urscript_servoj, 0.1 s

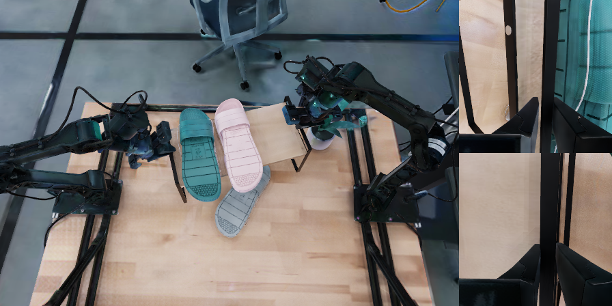R joints -38 91 91 -77 -12 37, 175 -188 225, -3 30 -95, 27 -92 -30, 11. L joints 23 53 52 -45 3 -88, 84 197 225, 20 -67 -72, 22 -68 70, 9. Camera -298 13 1031, 42 1 -91, 3 -100 0
servoj([-0.6551, 1.5894, 1.5962, -1.3516, -0.2118, 0.6434]) # right
rq_move(219) # right
servoj([0.3931, 0.9168, 0.9111, -0.7844, 0.0591, -1.5407]) # left
rq_move(226) # left

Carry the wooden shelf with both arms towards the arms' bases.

servoj([-0.5773, 1.5103, 1.5196, -1.3281, -0.1956, 0.7357]) # right
rq_move(255) # right
servoj([0.2527, 0.8874, 0.9013, -0.7956, -0.0319, -1.6311]) # left
rq_move(255) # left
